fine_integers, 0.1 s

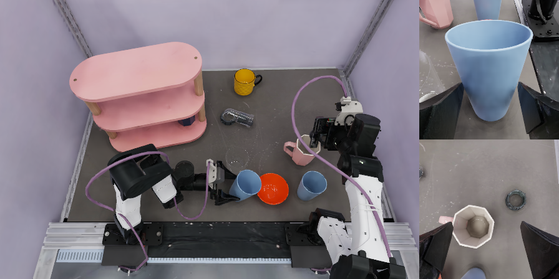R 281 -335 205, 86 2 -51, 1 -100 -2, 88. L 144 -46 78, -1 -100 -7, -100 1 2, 70. Camera -165 10 960, 49 4 -87, 1 -100 -4
28094,-33514,20488,-27103,83,-15380,8835,14372,-4555,7779,12640,-12544,11463,6960

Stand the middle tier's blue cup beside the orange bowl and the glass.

28105,-33519,20494,-27093,79,-15403,8900,13895,-4278,7591,12550,-12725,11476,2936
